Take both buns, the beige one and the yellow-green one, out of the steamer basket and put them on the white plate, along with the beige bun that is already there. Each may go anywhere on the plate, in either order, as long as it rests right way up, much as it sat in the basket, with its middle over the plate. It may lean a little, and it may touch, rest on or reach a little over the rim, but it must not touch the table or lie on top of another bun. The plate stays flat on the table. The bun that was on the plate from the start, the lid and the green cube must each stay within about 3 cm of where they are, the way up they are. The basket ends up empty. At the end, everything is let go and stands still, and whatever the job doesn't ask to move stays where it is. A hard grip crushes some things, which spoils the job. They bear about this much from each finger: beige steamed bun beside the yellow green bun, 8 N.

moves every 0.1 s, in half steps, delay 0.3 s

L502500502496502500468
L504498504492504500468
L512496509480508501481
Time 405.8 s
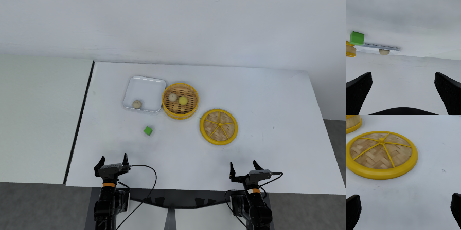C568 R580712277500545589599489505100 L429709283492539592401509488100

L519490517472512501500
L531484531464520504500
L544482540460528504500
L558480551458536506500
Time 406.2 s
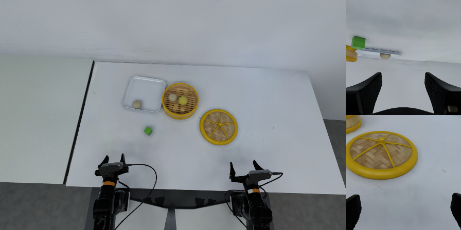C568 R580712277500545589599489505100 L430709284494546589401507490068

L567478559460540508500
L577478569462544510500
L583480576466546509500
L594480586468548511500
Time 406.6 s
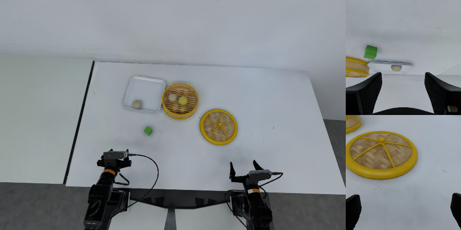C568 R580712277500545589599489505100 L436706290505565576400502504068

L602482592472550511500
L612486599476552509500
L617490605478554507500
L623494609482554505500
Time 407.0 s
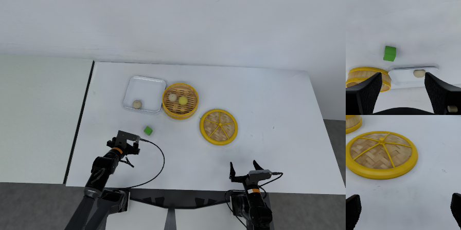C568 R580712277500545589599489505100 L449703304517579559405499530068

L627496611486554503500
L627504611492554500500
L627508609496554498500
L627514609500556494500
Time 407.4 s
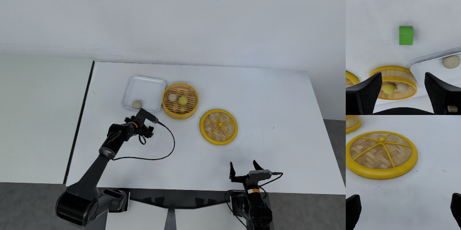C568 R580712277500545589599489505100 L467702323528587541418499557068

L627520607504556492500
L627524605510556490500
L625528603515556487500
L610526585517548487500
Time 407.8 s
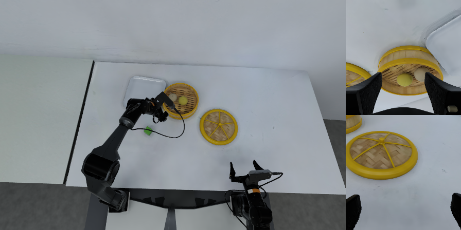C568 R580712277500545589599489505100 L487705343538588529438501578068

L595524570519542487500
L568514543514530489500
L547506526510522492500
L528498507506512494500
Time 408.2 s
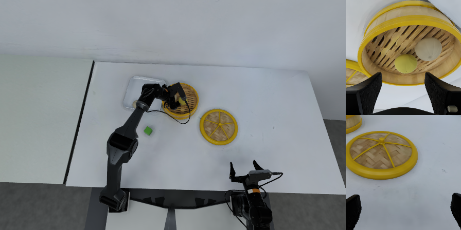C568 R580712277500545589599489505100 L505712361551583524462497592068

L518492497502506496500
L514490493
L514490495
L512492495
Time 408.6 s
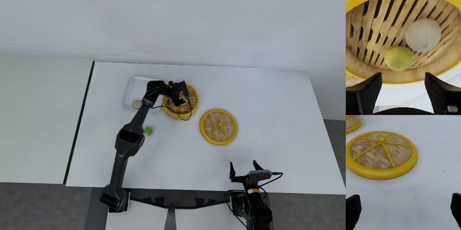C568 R580712277500545589599489505100 L511715367555580523472492596068

L512494493
L510494494
L506496496
L504496498
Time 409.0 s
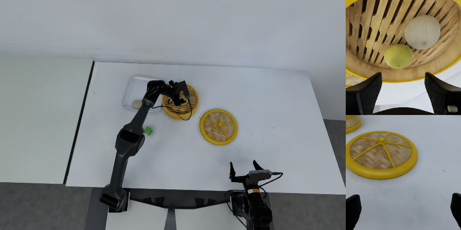C568 R580712277500545589599489505100 L512714367556580523472492596068

hold
hold
hold
hold
